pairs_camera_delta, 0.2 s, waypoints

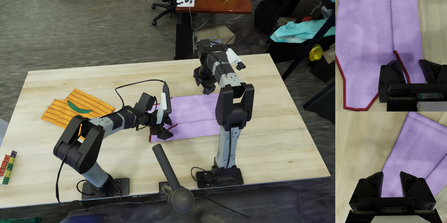R 173 -118 928, 6 36 93, 51 79 -34, 41. L 18 81 880, 70 31 64, 9 85 -51, 46. Camera 851, -1 -48 -87

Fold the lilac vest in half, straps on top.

R: position x=-19 y=+0 z=+7 rotation rx=-4.7 ry=+4.8 rz=+14.1 grip=-1 | L: position x=+2 y=-5 z=-2 rotation rx=+1.6 ry=+0.1 rz=-0.1 grip=+1
